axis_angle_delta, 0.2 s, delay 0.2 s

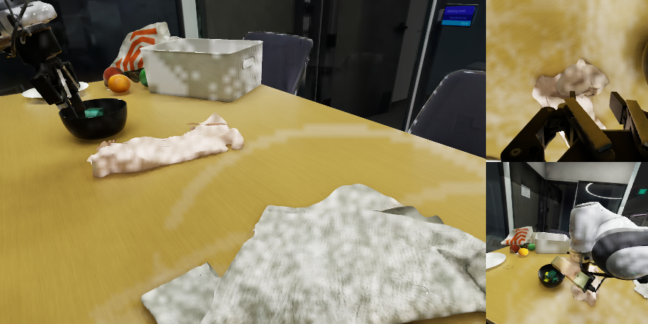R 486 376 119, 18 -19 -96, 75 67 1, 47. Camera 164 -322 338, 70 54 -47, 60 -80 -3

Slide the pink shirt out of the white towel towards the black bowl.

position: -1.5 0.6 5.8; rotation: -0.08 0.50 0.86 1.3; gripper: 4.7
